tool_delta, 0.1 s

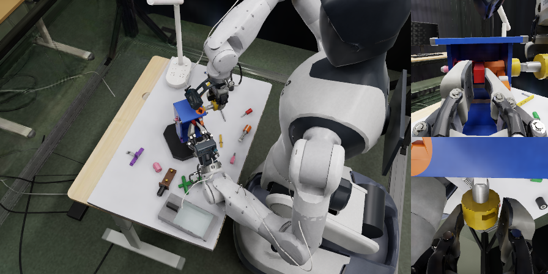R 47 1014 792, 0 100 -1, -41 0 91, 40. L -38 1015 705, -35 -49 79, 92 0 40, 12. Camera 1244, 0 84 54, 100 0 0

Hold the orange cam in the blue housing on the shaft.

R503500500500500500495 L500500500500500500495
